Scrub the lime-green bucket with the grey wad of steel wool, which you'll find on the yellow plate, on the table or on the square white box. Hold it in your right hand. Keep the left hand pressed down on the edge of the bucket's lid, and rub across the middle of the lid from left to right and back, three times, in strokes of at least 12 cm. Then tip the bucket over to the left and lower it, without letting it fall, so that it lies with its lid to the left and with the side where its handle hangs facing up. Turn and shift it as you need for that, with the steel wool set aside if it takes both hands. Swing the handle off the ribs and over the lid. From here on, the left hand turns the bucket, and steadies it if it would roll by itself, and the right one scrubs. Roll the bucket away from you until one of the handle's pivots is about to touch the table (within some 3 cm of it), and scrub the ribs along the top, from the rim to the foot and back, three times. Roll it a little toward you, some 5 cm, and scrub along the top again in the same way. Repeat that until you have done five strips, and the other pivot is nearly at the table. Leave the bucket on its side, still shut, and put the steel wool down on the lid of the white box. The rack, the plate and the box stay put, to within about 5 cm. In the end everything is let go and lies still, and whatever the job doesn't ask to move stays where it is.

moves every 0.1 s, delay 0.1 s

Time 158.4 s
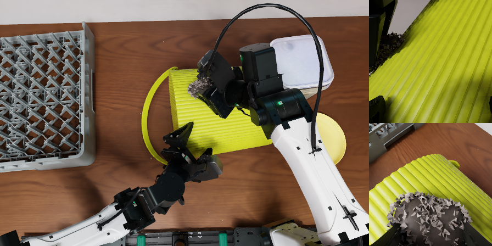C571 R507657325439567542559503581044 L511670299551524583551569449090

R469504494497495500500 L502501500
R499507498497500501500 L502501500
R524509501496505501500 L502501499
R539510502496507501500 L502501499
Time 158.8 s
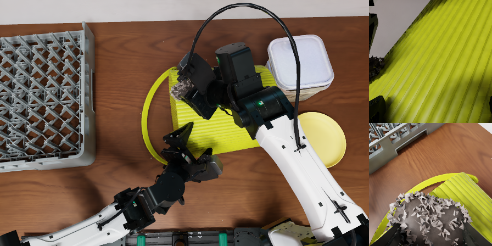C571 R501656324437567539556505583044 L511670299551524583551569449090

R537509502497506500500 L502501500
R540510502499506499500 L502501500
R543510501499506498500 L502501499
R551510502499508498500 L502501499
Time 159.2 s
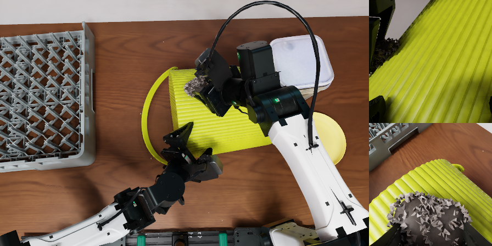C571 R512657326438566542562508578044 L511670299551524583551569449090

R540509500499506497500 L502501500
R539509500499505497500 L502501500
R542509500500505498500 L502501499
R550509502500507498500 L502501499
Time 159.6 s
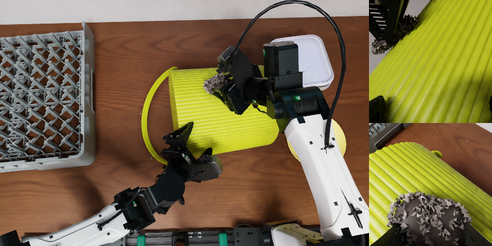C571 R524658329441567546567509573044 L511670299551524583551569449090

R540509500500505497500 L502501500
R539509499500505497500 L502501499
R542509500500506498500 L502501499
R549509502499507498500
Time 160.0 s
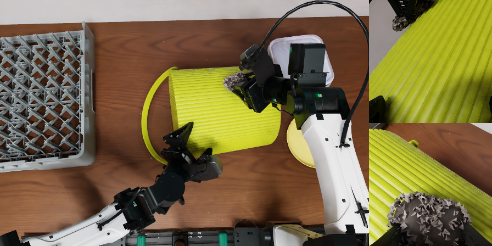C571 R536660331446568550573509568044 L511670299551524583551569449090

R537509501499505498500 L502501499
R536508502500504498500 L502501499
R542508504500506497500 L502501499
R551508505499508497500 L502501499
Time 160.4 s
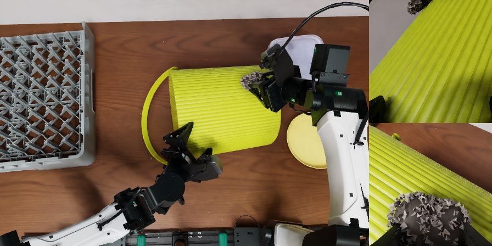C571 R547661332447567552577511564044 L511670299551524583551569449090

R541508504499506497500 L502501499
R511505499500500496500 L502501499
R485503495501496496500 L502501499
R472500493501495496500 L502501499
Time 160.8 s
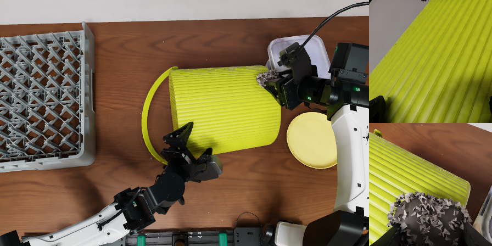C571 R553662333450568553579510561044 L511670299551524583551569449090

R472501491500495498500 L502501499
R469502490499496499500 L502501499
R467502490499496500500 L502501499
R459501488499494500500 L502501499
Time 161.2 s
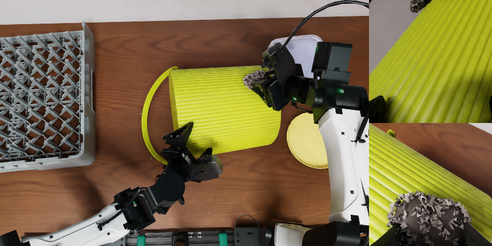C571 R542660332448568551574507567044 L511670299551524583551569449090

R470503489499496501500 L502501499
R471503490499497500500 L502501499
R467503490499497500500 L502501499
R459501488499495500500 L502501499
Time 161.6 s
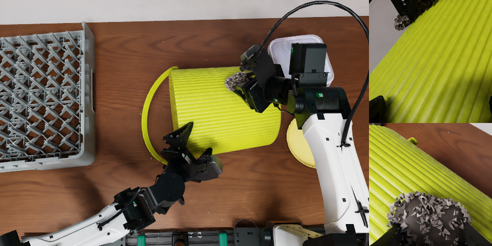C571 R530659330444568548569505572044 L511670299551524583551569449090

R471503489498497501500 L502501499
R472503490498497500500 L502501499
R468503490498496500500 L502501499
R459501489498494500500 L502501499
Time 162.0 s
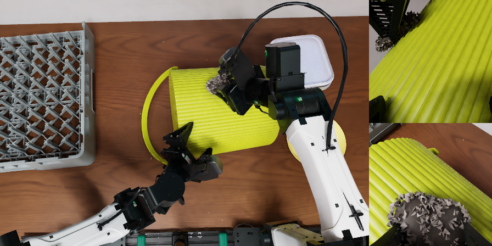C571 R519658328442567545564504576044 L511670299551524583551569449090

R469503491498496501500 L502501499
R470504493498496501500 L502501499
R467504494498496500500 L502501499
R459503492498494500500 L502501499
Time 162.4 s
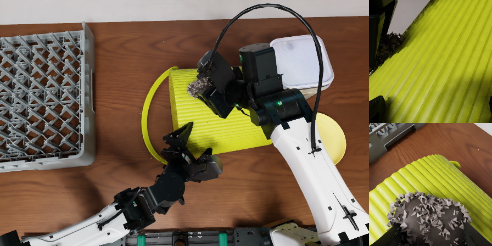C571 R507657325439567542559503580044 L511670299551524583551569449090

R468504494497495500500 L502501499
R491494497497499500500 L502501499
R509483499497502500500 L502501499
R526479502498505501500 L503503495502501500500
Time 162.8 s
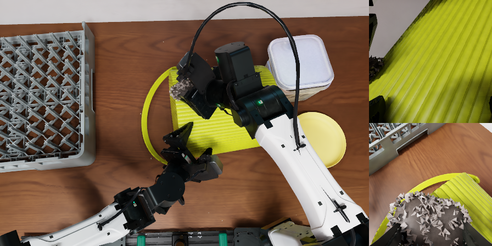C571 R500656323438569537556505583044 L511670299551524583551569449090

R535479507501506502500 L503504492503501500500
R535479510504506503500 L503506490504501501500
R520477507507502503500 L504509485506501503500
R508475503508499503500 L504511482508501504500
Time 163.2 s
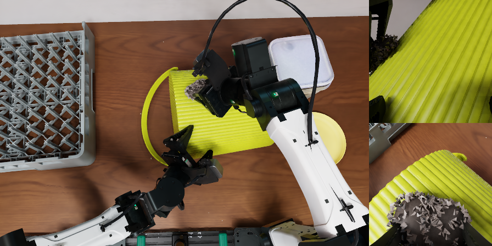C571 R510657324443573537563510577044 L511671297551520584553570452090

R502475501508498503500 L504509485507501504500
R502475501508498504500 L503500489503501504500
R502475502508499504500 L503492491500501502500
R502475502508499504500 L504486491499501499500
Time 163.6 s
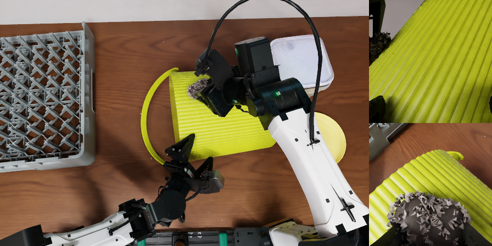C571 R510657324442573537562510578044 L511675293550520584548575454090

R502476502508499503500 L506480493498501496500
R501480501507499502500 L507476494498501494500
R500489501504499501500 L510468495499501490500
R500498501 L515455494501502486500
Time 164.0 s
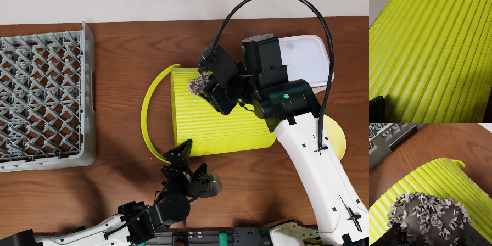C571 R511651324440569541561507579044 L509680291546530584542576450090

L516452495502502486500
R501502501 L517452496503502485500
R500502501 L518452497504503485500
R500502501 L519452497505504485500
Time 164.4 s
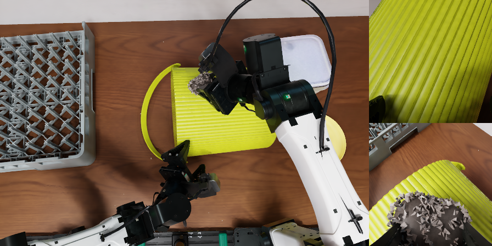C571 R511651324440568541561506579044 L508680291544532584543574449090

R500502501 L519452497505504486500
L519453497505504486500
L517459497505504488500
L511474497503503493500
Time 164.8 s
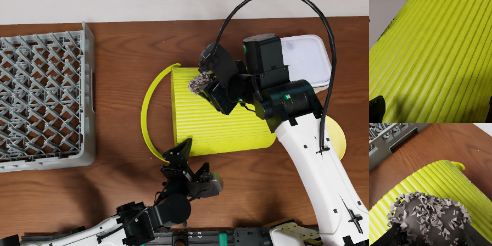C571 R511651324440568541561506579044 L511671290548524584550572451090

L506489498501502498500
L504496498
L503499499
L502501499
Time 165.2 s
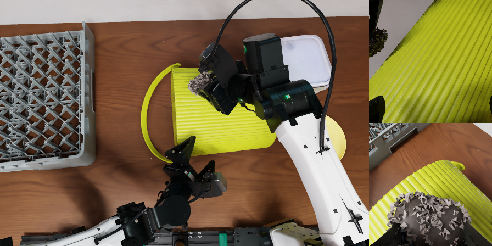C571 R511651324440568541561506579044 L512668290549522584552571451090

hold
hold
hold
hold
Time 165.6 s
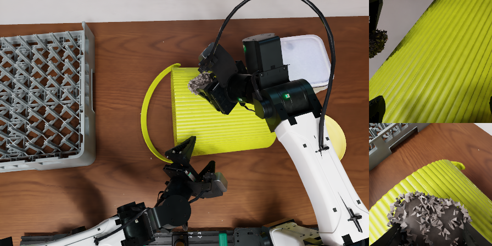C571 R511651325440569541561507579044 L512668290549522584551571451090

hold
R515503499501503500500 L493493507493501499500
R530505497501505500500 L486485515486501498500
R531507495500505500500 L488478516486500493500
R532506491500504500500 L497474515486501488500
R533505491499503501500 L502484514484502491500
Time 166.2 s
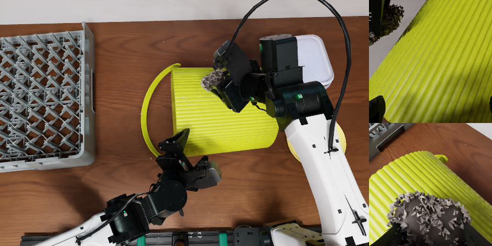C571 R520652327444568546567505574044 L508664294549534580549566442090

R540507491499504501500 L502487517482501493500
R526507490 L505488512486501492500
R515505486498499501500 L506490516483501492500
R509503483498498501500 L504496522477501495500
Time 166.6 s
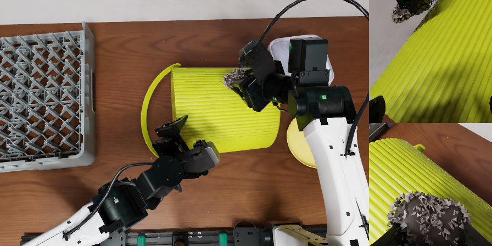C571 R532653328447569550572505570044 L507659299551544574551554433090

R506502483 L503494530474501494500
R502501485 L506490531473502492500
R498503485 L507494529472503492500
R498505485 L508498529471503491500
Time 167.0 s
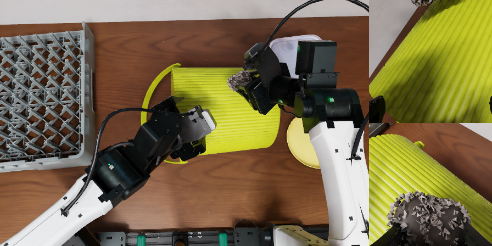C571 R534652327447568550572505570044 L505655310551561561553533422090

R498505485 L508500528471503491500
R498505485 L508500529471502492500
R499504485 L508500529472502492500
R499505485 L507501530472502492500
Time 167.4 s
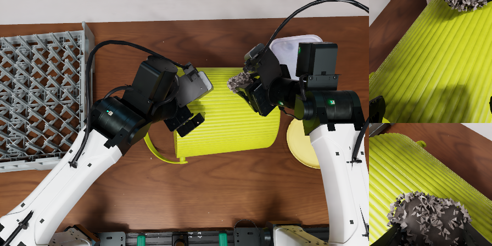C571 R534651325447568550571505570044 L505654321554574540554506416090

R499505485 L505510530472502492500
R498505485 L505517530473501492500
R498505485 L505525520481501493500
R498506485 L505529510489501494500
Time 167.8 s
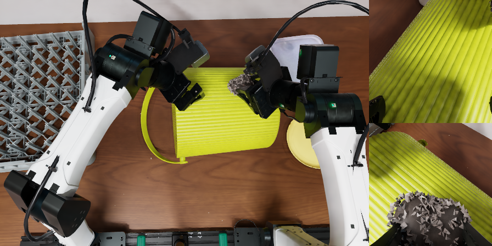C571 R534651324447568550571505570044 L505658330558579519553481418090

R498506485 L504526501494501496500
R498506485 L500530498494500498500
R499506485 L498525491498500500500
R499506485 L496517483501499501500
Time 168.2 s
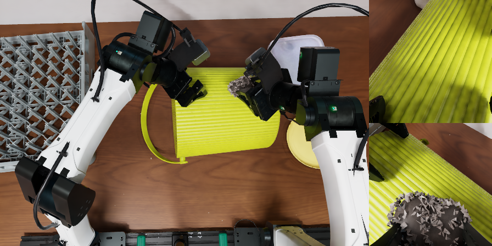C571 R534651323447568550571505570044 L508662332563576520551480416090

R499506485 L494514468506499502500
R498506485 L495513460511498504500
R498506485 L495515455514497505500
R498507485 L495517457514496505500
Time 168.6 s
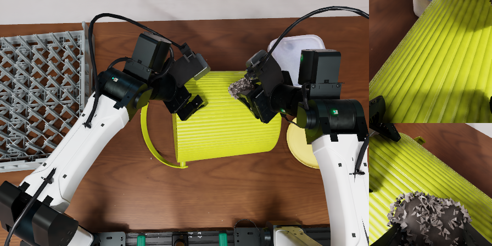C571 R534651321447568550571504570044 L509660322564570531549494413090

R498507487 L492519473508495505500
R498507487 L490519483505494506500
R498507486 L491518488506494505500
R499507485 L490515491504494505500
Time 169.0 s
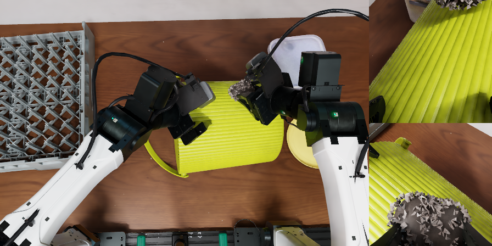C571 R534652320447568550571505570044 L510660313563566540549506413090

R499506485 L490510494500495504500
R498507486 L491504498498495504500
R498507487 L492500498497496503500
R498507488 L494496498498496502500
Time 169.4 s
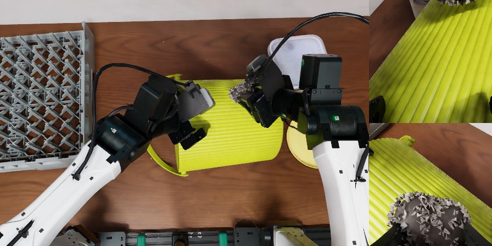C571 R534652319447568550571505570044 L508660312561568542550509414090

R498507489 L496494500499497501500
R498507489 L497492500499497500500
R498507488 L498489501500497499500
R498504491 L498489502500497499500
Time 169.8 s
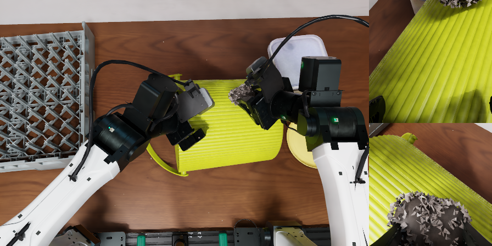C571 R534653318446569549571506570044 L508658311560569541550508414090

R499502495 L498489501
R500502497 L498491502
R500502498 L499494502
L498497502
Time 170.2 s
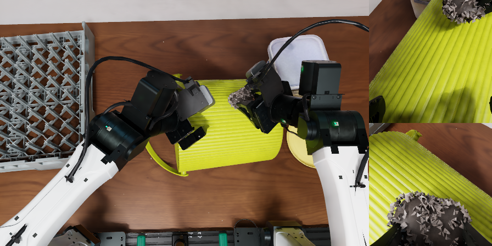C571 R534653316445569548571507571044 L508655311560569541550508414090

L498499501
L498499501
L498499501
L498499501
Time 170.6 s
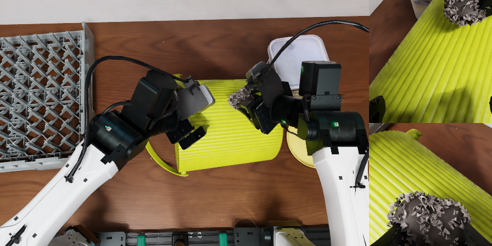C571 R534653316445569548571507571044 L508655311560569542551508414090

hold
hold
hold
hold
